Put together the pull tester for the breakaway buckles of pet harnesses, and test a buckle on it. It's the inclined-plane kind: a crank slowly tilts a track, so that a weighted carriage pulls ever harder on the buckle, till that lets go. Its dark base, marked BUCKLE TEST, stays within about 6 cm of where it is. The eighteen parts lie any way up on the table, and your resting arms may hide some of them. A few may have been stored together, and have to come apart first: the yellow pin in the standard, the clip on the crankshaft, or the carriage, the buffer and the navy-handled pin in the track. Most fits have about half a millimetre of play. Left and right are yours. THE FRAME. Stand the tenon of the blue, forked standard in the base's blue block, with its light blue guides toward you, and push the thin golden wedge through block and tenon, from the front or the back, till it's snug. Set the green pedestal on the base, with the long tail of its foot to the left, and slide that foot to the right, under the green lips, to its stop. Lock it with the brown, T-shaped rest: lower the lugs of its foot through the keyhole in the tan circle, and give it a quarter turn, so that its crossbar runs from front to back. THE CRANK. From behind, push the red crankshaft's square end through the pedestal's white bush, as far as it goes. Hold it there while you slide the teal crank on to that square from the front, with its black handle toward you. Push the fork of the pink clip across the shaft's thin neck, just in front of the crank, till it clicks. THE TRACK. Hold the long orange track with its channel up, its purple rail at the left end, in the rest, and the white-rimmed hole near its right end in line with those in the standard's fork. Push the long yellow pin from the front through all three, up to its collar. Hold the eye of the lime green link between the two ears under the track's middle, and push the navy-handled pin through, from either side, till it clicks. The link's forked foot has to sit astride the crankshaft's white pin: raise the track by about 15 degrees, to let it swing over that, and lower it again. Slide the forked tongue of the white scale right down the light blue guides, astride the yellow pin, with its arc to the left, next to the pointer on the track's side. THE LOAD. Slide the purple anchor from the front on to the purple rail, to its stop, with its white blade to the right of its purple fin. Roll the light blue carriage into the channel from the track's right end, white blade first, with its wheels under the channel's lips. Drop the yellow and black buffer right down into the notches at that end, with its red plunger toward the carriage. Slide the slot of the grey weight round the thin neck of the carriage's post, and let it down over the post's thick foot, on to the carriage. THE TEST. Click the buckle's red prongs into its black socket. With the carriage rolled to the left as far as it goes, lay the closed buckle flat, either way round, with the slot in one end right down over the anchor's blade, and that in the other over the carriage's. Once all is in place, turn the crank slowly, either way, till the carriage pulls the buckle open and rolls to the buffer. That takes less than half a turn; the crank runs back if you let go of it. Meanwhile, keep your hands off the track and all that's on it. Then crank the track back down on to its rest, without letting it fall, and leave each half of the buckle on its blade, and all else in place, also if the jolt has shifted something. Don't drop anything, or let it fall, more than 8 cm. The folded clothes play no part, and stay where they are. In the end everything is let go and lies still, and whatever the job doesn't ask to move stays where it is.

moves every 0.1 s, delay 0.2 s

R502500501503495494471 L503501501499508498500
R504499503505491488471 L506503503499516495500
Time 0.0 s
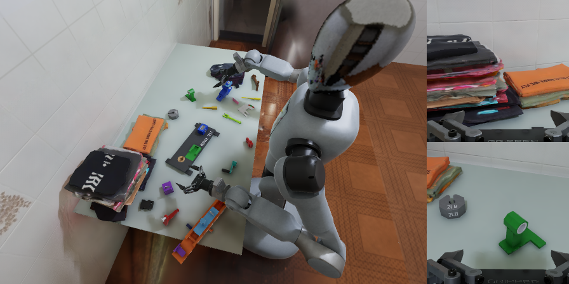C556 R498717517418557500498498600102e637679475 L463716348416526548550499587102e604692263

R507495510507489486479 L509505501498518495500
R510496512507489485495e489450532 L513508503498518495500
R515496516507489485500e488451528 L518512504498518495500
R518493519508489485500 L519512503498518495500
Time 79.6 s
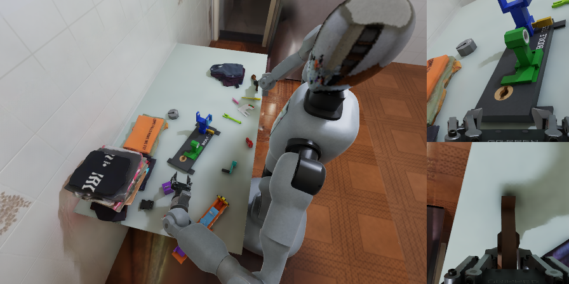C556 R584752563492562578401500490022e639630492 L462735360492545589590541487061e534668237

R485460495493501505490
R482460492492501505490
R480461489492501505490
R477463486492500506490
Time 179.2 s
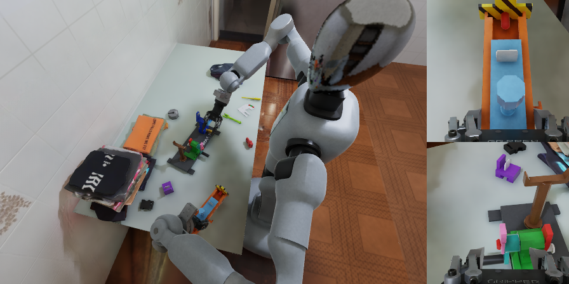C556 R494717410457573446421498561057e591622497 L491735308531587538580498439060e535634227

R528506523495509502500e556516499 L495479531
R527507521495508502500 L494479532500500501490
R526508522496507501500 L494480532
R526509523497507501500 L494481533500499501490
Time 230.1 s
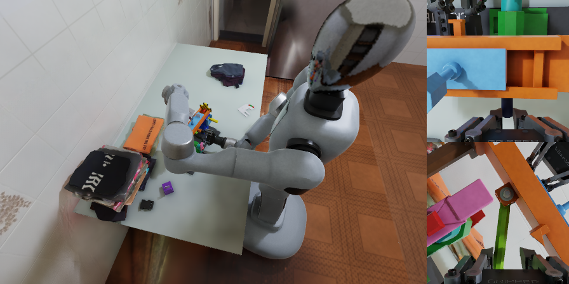C556 R473728423407489535527415546031e605704456 L456721418488598515454508411013e479620320

hold
hold
R513502495
R525503490
R530505487
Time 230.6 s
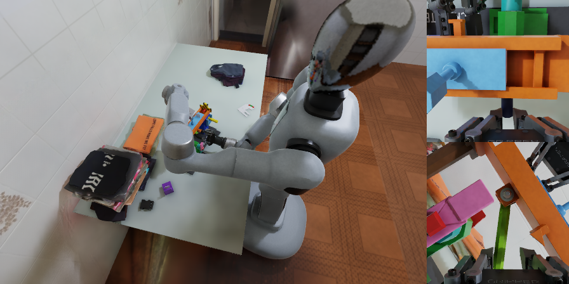C556 R474728423407489535527415546031e606704456 L456721418488598515454508411013e479620320

R529504488499499499500
R524504493494495496500e527491508
R520506497489491493500e529483520
R519504506487490494500
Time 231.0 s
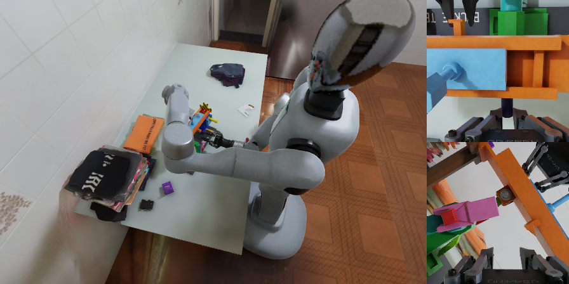C556 R485730418406491533525416548031e613703457 L456721418488598515454508411013e479620320

R520505509487490494500
R521507512488490494500 L500497500
R522507513488490494500 L500493500498500501490
R523509514488490493500 L500490500497500501490
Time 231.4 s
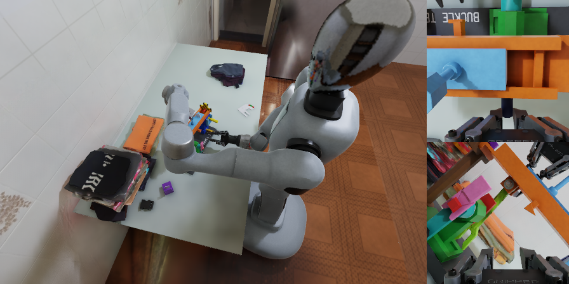C556 R493733420402505519509424565031e623693468 L456721418488598515454508411013e479620320

R521508513490490494500 L499489502498500502490
R513504509494494496500 L498492502
R510503508494495496500 L499492502499500501490
R510503504491493496500 L499490501498500501490
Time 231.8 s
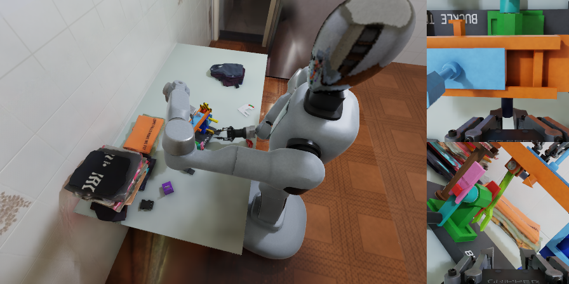C556 R501737425401516504493435576031e630679479 L456719418486598512454504411013e480618322

R510503509493494496500 L499489502
R507501507493494496500 L499489503498501502490
R505500504492493496500 L499489503
R503499504493494497500 L499489503499500502490e501498504
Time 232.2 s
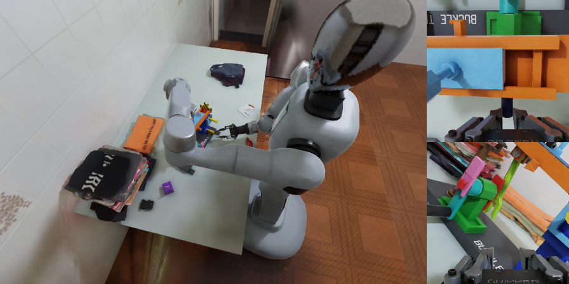C556 R506740426403522493482446582031e632670484 L456717418485599509454501411013e480616323

R501499504497497499500 L499490502499500501490
R499499504 L499490503498500501490
R499499502 L499490503
R499499501 L499492503
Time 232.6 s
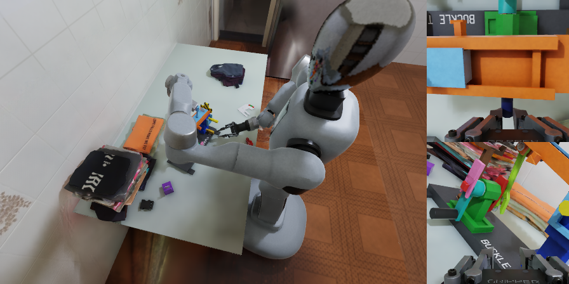C556 R507740427404525485474453584031e633665486 L456714418484598506454498411013e480615325

R499499501 L499495502
R499499501 L499497502e502495503
R499499501 L499497501e502495503
L499497501
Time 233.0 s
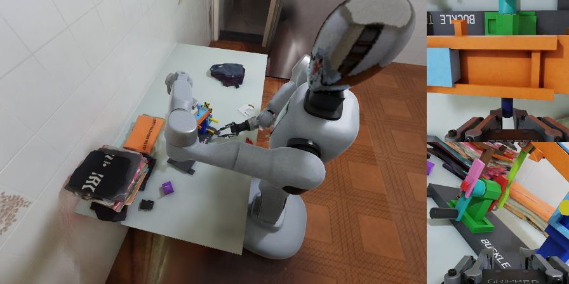C556 R507740427404525485474453584031e633665486 L456712419483598505454497411013e481614327

hold
hold
L498502500
L497505500
L497505499
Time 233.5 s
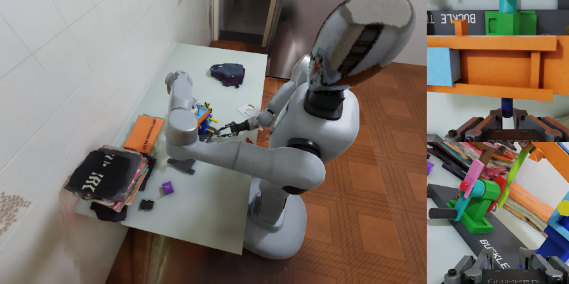C556 R507740427404525485474453584031e633664486 L456712419483598505454497411013e481613327

L498506498501500500490
L498507498502500499490
L499506497
L499506498501500500490
